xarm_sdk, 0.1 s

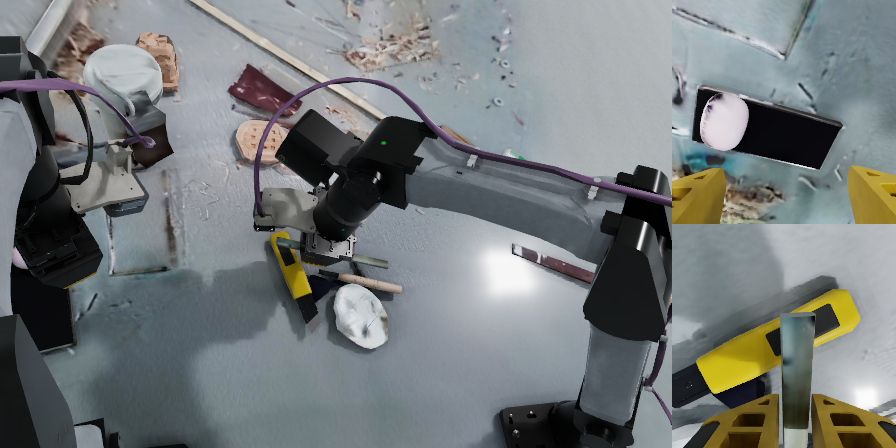R 268 47 60, 4 15 -99, 98 -18 1, 12. L 242 346 134, -1 0 -100, -87 -50 1, 59. Camera -26 197 697, 44 -26 -86, -12 -97 23
right.set_servo_cartesian([268.4, 47.0, 59.7, 179.4, -9.0, 79.8])
right.set_gripper_position(110)
left.set_servo_cartesian([242.0, 346.3, 133.6, 179.5, 0.0, -59.9])
left.set_gripper_position(543)

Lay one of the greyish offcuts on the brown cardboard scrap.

right.set_servo_cartesian([260.5, 41.7, 106.0, 179.5, -11.0, 80.8])
right.set_gripper_position(0)
left.set_gripper_position(548)
